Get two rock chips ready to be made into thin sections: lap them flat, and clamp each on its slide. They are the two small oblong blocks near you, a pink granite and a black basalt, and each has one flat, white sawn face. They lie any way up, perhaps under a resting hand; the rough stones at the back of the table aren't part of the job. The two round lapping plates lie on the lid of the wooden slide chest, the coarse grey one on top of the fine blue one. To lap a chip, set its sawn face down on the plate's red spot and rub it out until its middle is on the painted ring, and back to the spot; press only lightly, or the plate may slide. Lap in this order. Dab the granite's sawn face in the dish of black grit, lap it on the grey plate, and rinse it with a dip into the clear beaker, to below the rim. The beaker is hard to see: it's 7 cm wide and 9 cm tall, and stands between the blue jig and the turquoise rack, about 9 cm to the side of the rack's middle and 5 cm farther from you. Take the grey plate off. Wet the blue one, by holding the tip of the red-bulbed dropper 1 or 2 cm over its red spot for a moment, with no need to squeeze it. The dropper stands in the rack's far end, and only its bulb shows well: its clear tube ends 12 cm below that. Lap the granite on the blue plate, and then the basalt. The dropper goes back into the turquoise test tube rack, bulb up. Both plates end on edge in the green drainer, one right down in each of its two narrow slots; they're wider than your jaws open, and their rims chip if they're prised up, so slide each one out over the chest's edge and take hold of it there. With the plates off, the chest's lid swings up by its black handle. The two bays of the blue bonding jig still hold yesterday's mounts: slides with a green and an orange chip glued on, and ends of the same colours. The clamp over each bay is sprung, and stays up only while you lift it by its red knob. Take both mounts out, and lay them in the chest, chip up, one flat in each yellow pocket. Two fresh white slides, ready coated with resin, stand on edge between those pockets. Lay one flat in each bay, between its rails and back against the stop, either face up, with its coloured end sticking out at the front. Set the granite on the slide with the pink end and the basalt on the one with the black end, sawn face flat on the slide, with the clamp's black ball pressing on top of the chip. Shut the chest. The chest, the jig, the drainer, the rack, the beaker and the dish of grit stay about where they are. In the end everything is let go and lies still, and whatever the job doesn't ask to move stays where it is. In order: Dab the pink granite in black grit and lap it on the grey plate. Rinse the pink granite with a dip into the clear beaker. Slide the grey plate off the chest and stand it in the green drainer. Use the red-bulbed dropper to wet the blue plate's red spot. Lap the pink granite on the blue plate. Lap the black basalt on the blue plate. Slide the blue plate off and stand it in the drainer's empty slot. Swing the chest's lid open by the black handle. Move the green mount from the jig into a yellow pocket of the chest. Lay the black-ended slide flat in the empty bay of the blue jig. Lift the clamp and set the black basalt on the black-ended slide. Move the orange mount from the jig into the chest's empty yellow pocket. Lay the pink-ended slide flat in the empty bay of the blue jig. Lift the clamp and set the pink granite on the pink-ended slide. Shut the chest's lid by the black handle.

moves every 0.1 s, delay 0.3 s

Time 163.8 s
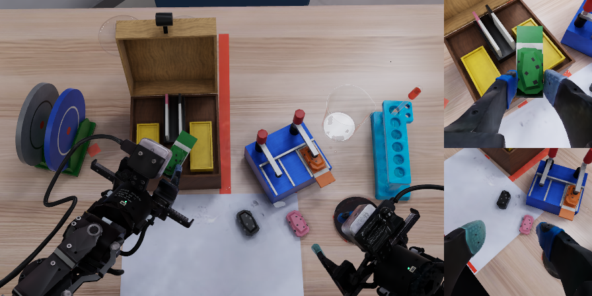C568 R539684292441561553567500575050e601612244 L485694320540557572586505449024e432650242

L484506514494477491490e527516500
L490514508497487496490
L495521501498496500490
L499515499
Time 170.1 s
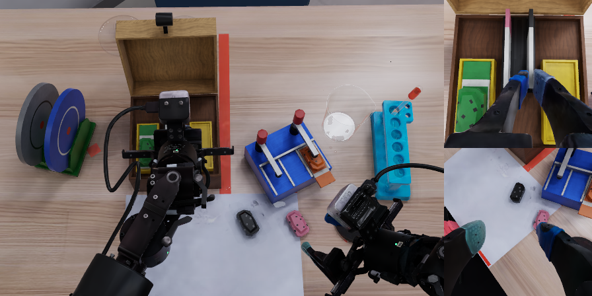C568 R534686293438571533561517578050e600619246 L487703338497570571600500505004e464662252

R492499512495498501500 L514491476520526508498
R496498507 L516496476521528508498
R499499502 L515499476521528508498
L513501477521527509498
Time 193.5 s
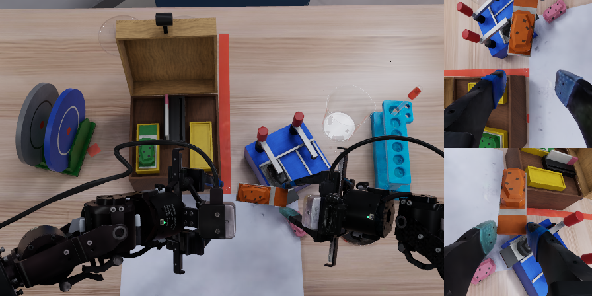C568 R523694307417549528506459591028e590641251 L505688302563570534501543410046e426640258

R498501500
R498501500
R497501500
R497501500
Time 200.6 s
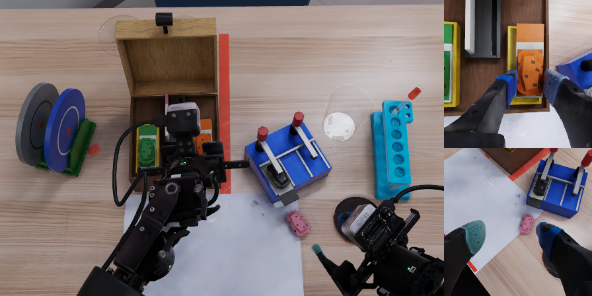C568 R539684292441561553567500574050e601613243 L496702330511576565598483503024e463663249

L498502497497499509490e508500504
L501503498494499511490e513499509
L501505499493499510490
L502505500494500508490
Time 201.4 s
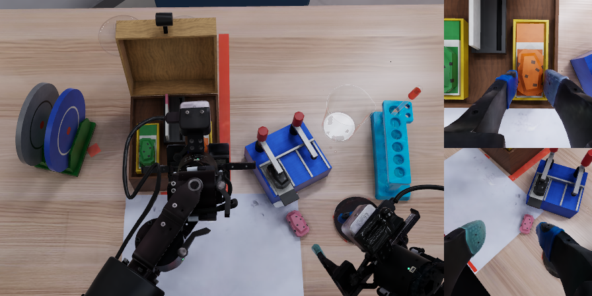C568 R539684292441561553567500574050e601613243 L495704329498581559600499505024e467662252

L500502499
L500501498
L499501499
L500501499
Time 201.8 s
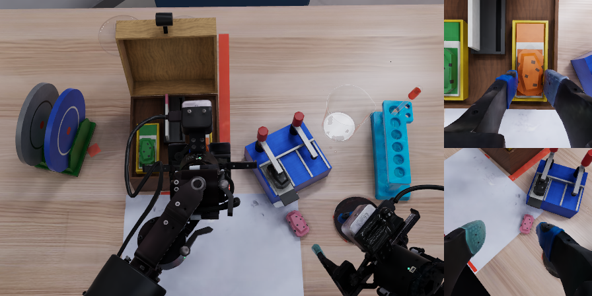C568 R539684292441561553567500574050e601613243 L495704329497581559600500505024e467662253

hold
L500501499499500500514
L499501499499500500512
L499500500500500500510
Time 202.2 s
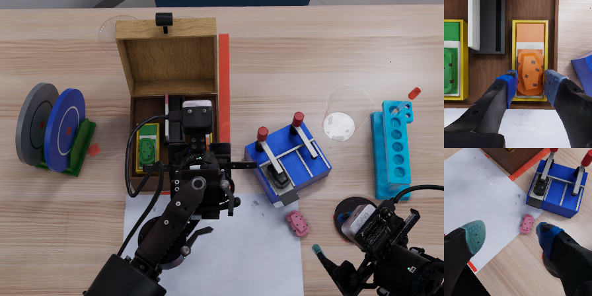C568 R539684292441561553567500574050e601613243 L495704329497581559600500505024e467662253

L500498502
L501498502
L501498501
L496487498502500500500
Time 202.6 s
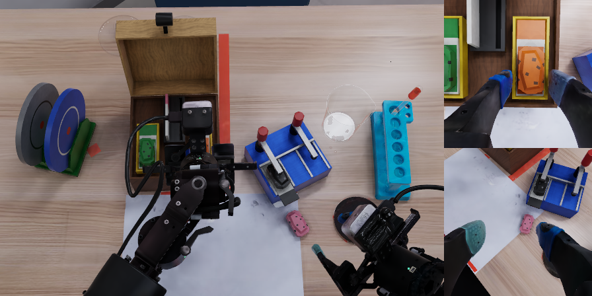C568 R539684292441561553567500574050e601613243 L495704328497582558600500505034e467662253

L492476495503500500500
L478480502509500500500
L467491510513500500500e487502479
L466500509511499501500e491502479
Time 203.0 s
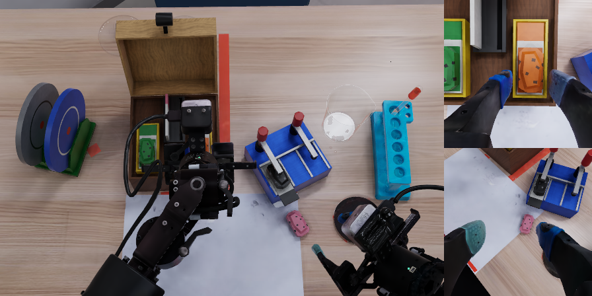C568 R539684292441561553567500574050e601613243 L494701328497581559600500505034e466662252

L473500506508499500500
L487500503504500500500
L493500501
hold
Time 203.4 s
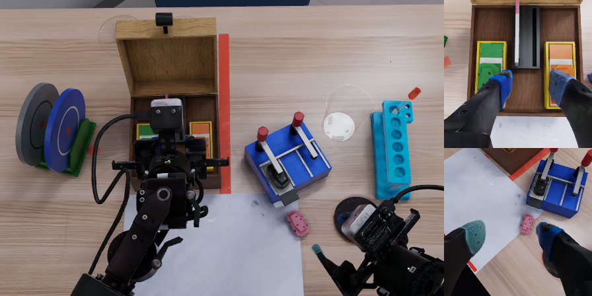C568 R539684292441561553567500574050e601613243 L484697331497571570600500504034e461663247

hold
L500502504500500499477
L500505508500500499477
L500510511500499500486
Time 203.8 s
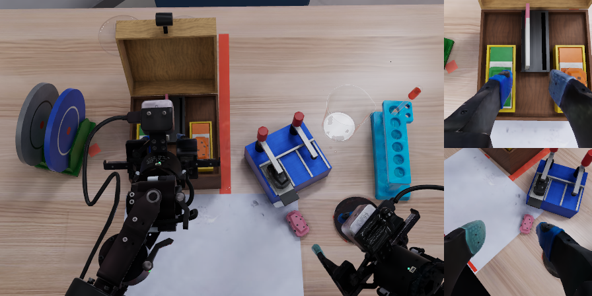C568 R539684292441561553567500574050e601613243 L482697331497570572600501504034e460663246

L500511514
L500512513
L499511513
L499506508
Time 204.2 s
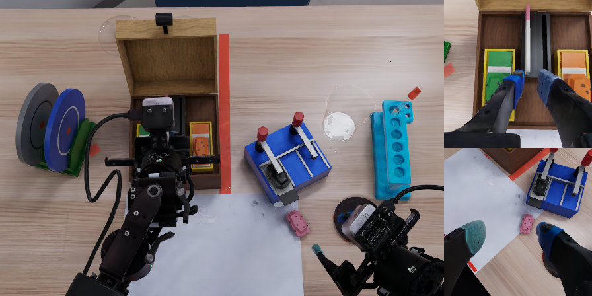C568 R539684292441561553567500574050e601613243 L482700334497569572600500504012e461663247

L499502504
hold
hold
hold
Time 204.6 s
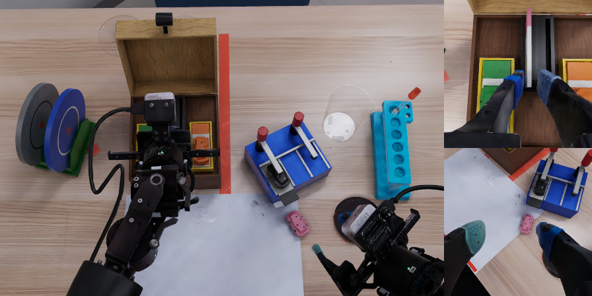C568 R539684292441561553567500574050e601613243 L481703338496569572600501505012e462663250

hold
hold
hold
hold
R494501503490495501500 L499500499500500500488
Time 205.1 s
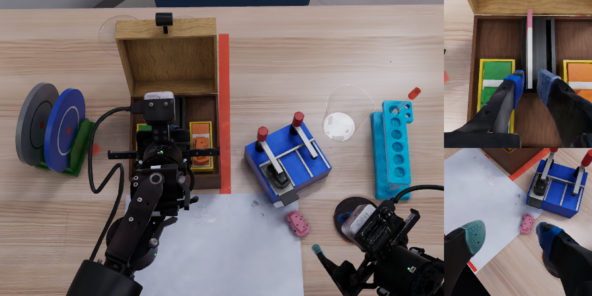C568 R539684292441561553567500574050e601613243 L481703338496569572600500505012e462663251

R489502507480490502500 L498501499500500501488
R486496517480489503500 L499489497
R486496517480490503500 L500476495
R488497514485492503500 L508468489509510502500
R491497513490494503500 L514468482516519505498
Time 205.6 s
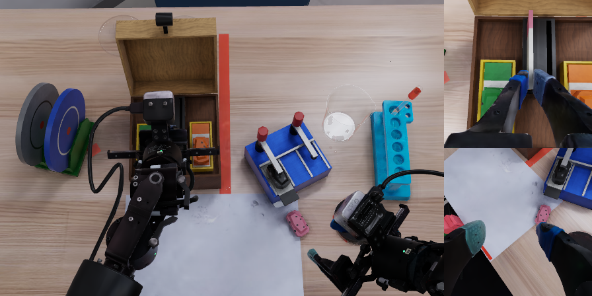C568 R537686290437571532560517578050e601617243 L481703338496570572600500505004e462662250

R495499508495497502500 L520482474519525508498
R497499505 L523488474522528508498
R499499501 L524498470521529508498
R498499501 L523501470520528509498
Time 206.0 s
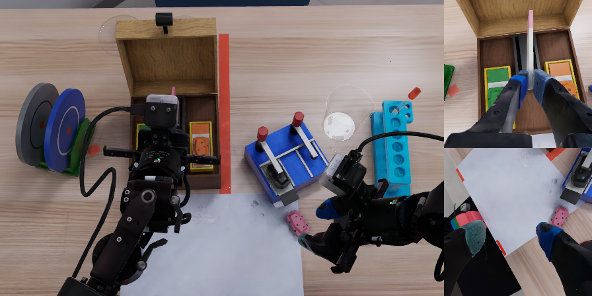C568 R533686294433574510551536578050e597629246 L484691334506558581599505489004e456662245

R498499501 L523503470520528509498
R498499501 L523505470520527509498
L522506471521527509498
L523505472521528509498
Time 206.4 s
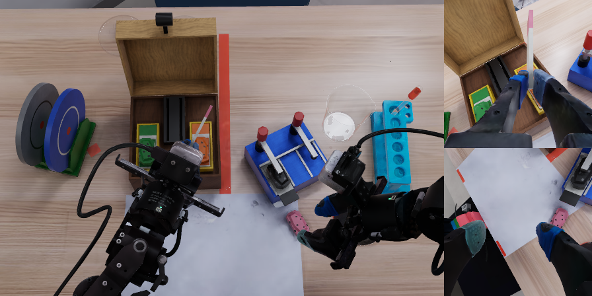C568 R533686294433574509551537578050e597630247 L494687325535531588587525457004e446659236

L521507473521528509498
L521506475522528508498
L520509476522527509498
L520510478522526509498
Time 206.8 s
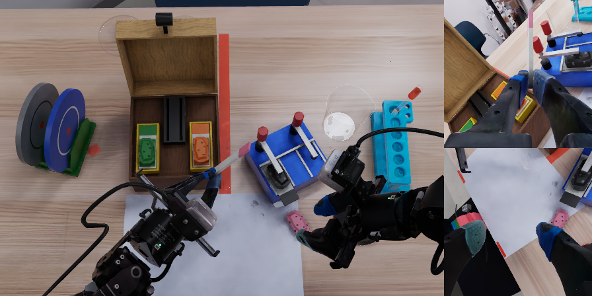C568 R533686294432573509550537578050e597630247 L503688315561514578565547441004e442657236

L518512481521524508498
L516514483519523506498
L510514488514517505498
L507512493510512505498
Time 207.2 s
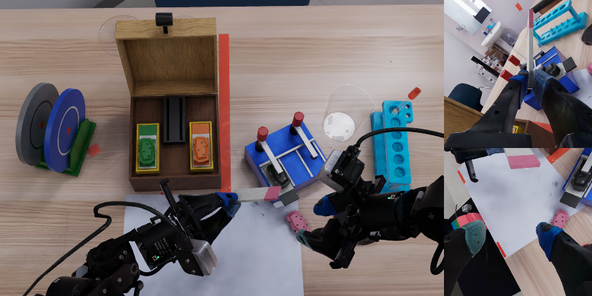C568 R532686294432573509550537578050e597630247 L513691304588501547531575441004e442657245

L504507496505506503498
L502502498502502501498
hold
hold
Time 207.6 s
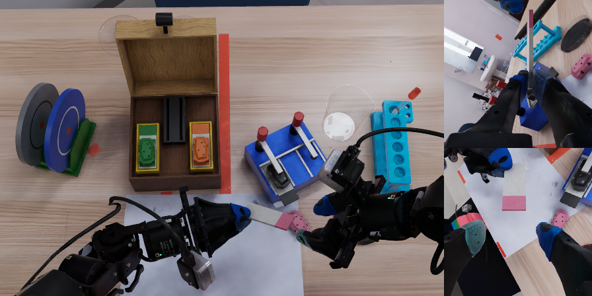C568 R532686294432573509550537578050e597630247 L517695300596500527514586451004e446658252

L500500498
L500500498
hold
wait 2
R494507502500500499495
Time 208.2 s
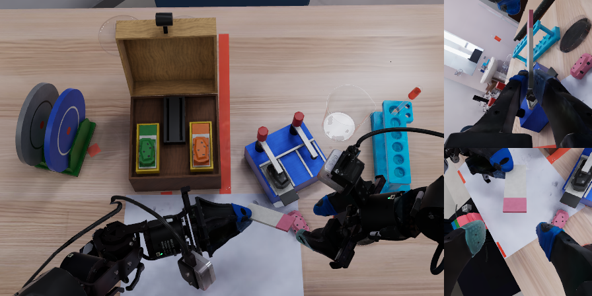C568 R532686294432573509550537578050e596631247 L517695300596500527513586452004e446658253

R488514504501500499495
R487515503500500500494
R490512502500501499494
R493509503500501499494
R492508501500500500494
R497506501500500500494
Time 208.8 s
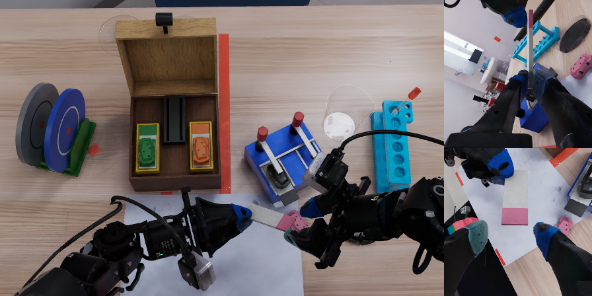C568 R528690295432573509550536579044e594636248 L517695300596500526513587452004e446658253

R499503501500500500494
R501501501500501499494
R500500501500501499494
R500500500500500500494
